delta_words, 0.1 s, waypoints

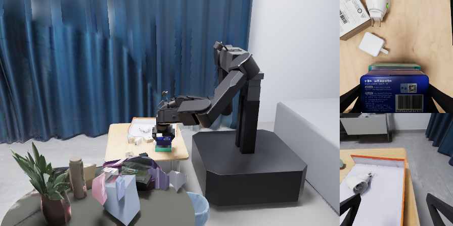R -84 717 2016, -92 39 -10, -9 3 100, 99. L -35 766 1644, 0 94 35, 100 0 -1, 82. Camera 824, 0 34 94, 100 0 0

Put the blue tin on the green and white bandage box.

L left 3 down 4 near 4 tipleft 1 close 41
